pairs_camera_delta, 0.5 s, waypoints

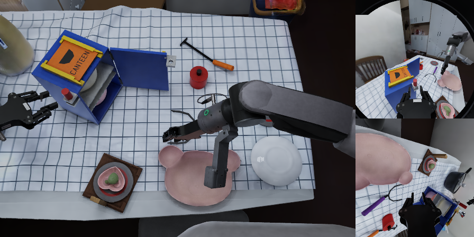R -14 52 754, -58 28 77, -81 -9 -58, 27. L -300 -40 666, 72 -40 57, 63 72 -29, 32. Camera 856, 0 -37 -93

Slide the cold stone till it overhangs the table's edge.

R: position x=+106 y=-71 z=+47 rotation rx=+17.6 ry=+0.4 rz=-24.8 grip=+15 | L: position x=+0 y=+0 z=+0 rotation rx=+0.1 ry=+0.0 rz=+0.1 grip=+2
